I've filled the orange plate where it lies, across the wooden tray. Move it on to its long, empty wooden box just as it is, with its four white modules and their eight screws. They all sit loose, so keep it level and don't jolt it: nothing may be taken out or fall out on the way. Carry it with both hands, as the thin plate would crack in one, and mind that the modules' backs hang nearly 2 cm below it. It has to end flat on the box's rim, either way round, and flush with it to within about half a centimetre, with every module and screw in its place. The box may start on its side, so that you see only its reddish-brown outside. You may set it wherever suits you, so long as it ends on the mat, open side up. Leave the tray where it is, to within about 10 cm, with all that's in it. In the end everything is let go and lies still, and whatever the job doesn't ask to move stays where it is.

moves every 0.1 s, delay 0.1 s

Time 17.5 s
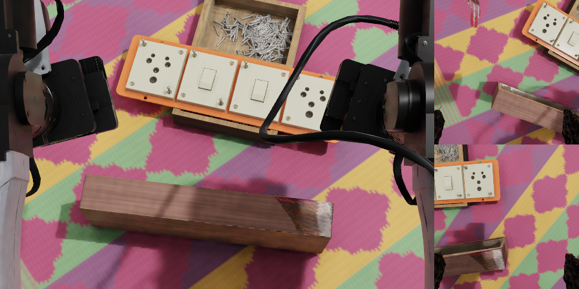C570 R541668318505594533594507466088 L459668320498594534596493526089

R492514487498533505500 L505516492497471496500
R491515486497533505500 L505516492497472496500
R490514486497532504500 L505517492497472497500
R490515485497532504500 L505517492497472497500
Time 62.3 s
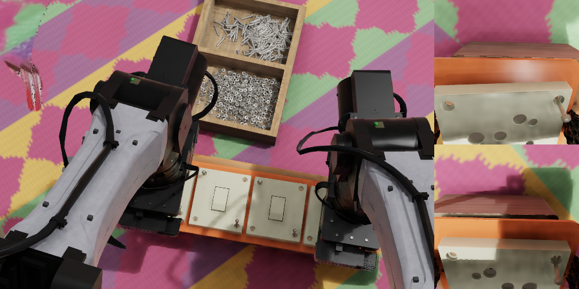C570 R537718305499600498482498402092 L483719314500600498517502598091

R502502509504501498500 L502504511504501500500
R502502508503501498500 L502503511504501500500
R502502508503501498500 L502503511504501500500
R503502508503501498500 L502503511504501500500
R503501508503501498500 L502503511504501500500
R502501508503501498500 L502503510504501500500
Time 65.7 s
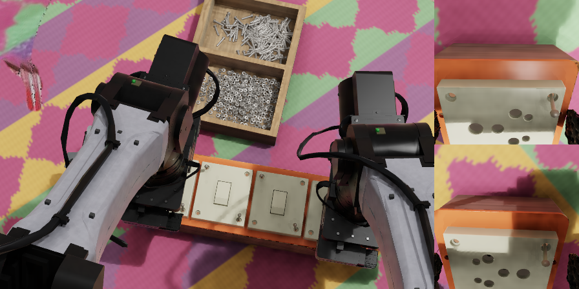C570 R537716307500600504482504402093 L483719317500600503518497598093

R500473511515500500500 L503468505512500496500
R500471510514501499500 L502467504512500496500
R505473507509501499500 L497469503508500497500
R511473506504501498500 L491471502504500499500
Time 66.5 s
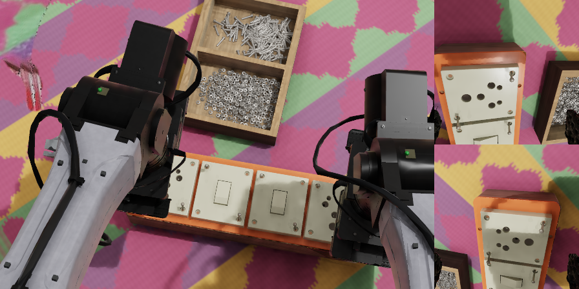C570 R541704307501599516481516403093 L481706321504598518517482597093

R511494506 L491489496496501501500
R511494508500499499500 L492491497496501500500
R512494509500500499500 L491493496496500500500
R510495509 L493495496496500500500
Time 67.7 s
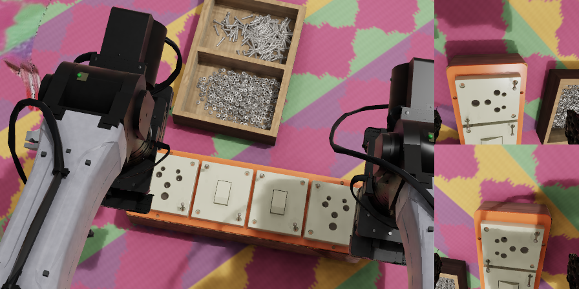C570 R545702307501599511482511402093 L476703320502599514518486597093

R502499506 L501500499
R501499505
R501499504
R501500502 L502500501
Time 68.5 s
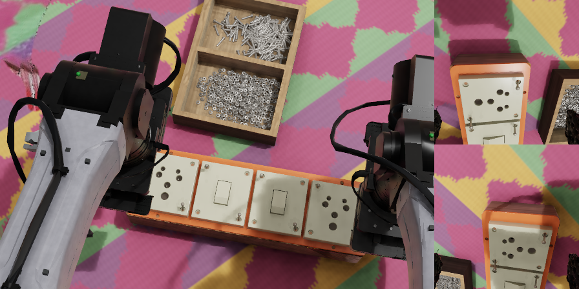C570 R545701308502599514482514403093 L476703320502599513518487597093

hold
hold
hold
hold
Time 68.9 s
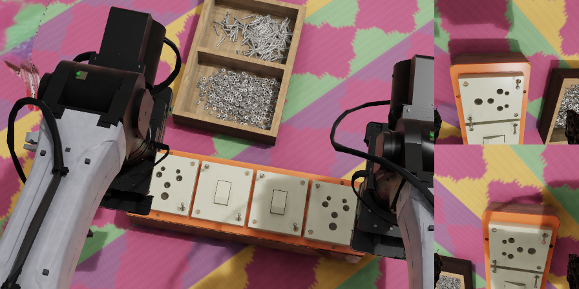C570 R545701308502599514482514403093 L477703320502599513518487597093

hold
hold
hold
hold
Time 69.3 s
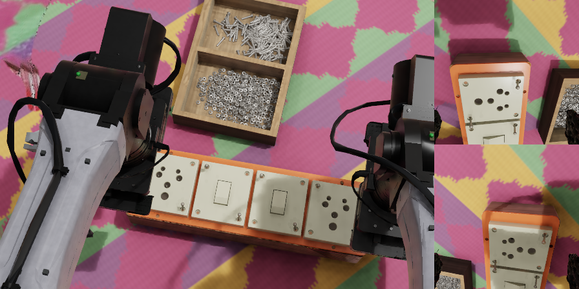C570 R545701308502599514482514403093 L477703320502599513518487597093

hold
hold
hold
hold
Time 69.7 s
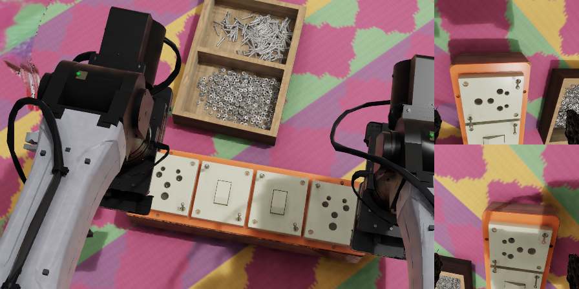C570 R545701308502599514482514403093 L477703320502599513518487597093

done
